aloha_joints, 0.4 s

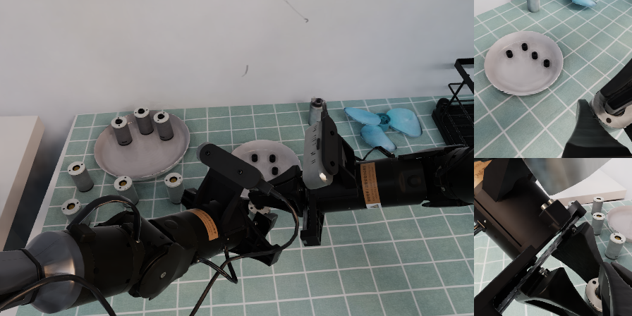R joints 25 111 -57 -78 -54 43, 332 23 147, 17 93 -34, 98 -18 -1, 0. L joints -38 94 -45 2 -9 -1, 327 25 113, 60 -52 -61, -66 -76 0, 30. Camera 18 36 566, 67 3 -74, -1 -100 -5
[-0.664, 1.632, -0.778, 0.031, -0.154, -0.017, 0.30, 0.437, 1.931, -0.998, -1.358, -0.949, 0.753, 0.00]

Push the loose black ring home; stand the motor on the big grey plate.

[-0.664, 1.607, -0.798, 0.034, -0.194, -0.019, 0.14, 0.437, 1.990, -0.953, -1.339, -0.929, 0.682, 0.00]
